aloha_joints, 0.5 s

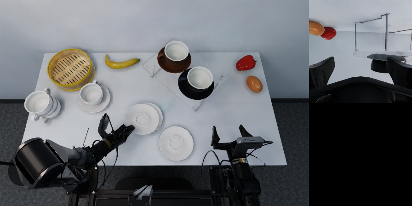R joints 1 1 3 2 19 -4, 180 -291 144, 95 2 -31, -4 100 -4, 99. L joints -44 89 -2 1 -55 -90, 202 103 66, 62 -60 -51, -37 35 -86, 3. Camera -6 -1 881, 37 0 -93, 0 -100 0
[-0.767, 1.557, -0.027, 0.016, -0.965, -1.572, 0.03, 0.024, 0.016, 0.046, 0.038, 0.329, -0.078, 1.00]

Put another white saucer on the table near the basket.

[-0.767, 1.533, -0.031, 0.016, -1.044, -1.574, 0.00, 0.024, 0.016, 0.046, 0.038, 0.329, -0.078, 1.00]
